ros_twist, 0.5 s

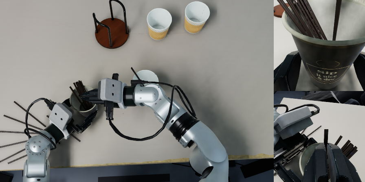R 324 113 130, 5 97 -24, 99 -2 14, 3. L 328 124 41, 74 -63 -26, -65 -76 1, 61. Camera 65 -18 939, 32 0 -95, 1 -100 0

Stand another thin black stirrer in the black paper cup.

right_twist: {linear: {x: 0.000, y: 0.000, z: -0.003}, angular: {x: 0.00, y: 0.01, z: 0.00}}
right_gripper: {position: 0.000}
left_twist: {linear: {x: 0.000, y: 0.000, z: 0.000}, angular: {x: 0.00, y: 0.00, z: 0.00}}
left_gripper: {position: 0.058}
